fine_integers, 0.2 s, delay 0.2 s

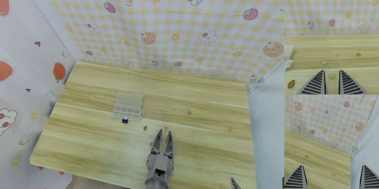R 370 -246 202, 94 3 -33, 13 -95 28, 118. L 511 9 39, 90 -14 -41, -15 -99 0, 30. Camera 391 56 707, 41 10 -91, 10 -99 -7
36990,-24553,20249,24102,4096,17127,11829,51072,922,3872,25589,-1904,16634,2980

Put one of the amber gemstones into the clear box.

36990,-24553,20249,24102,4096,17127,11828,51170,1016,3279,25593,-1910,16667,3044
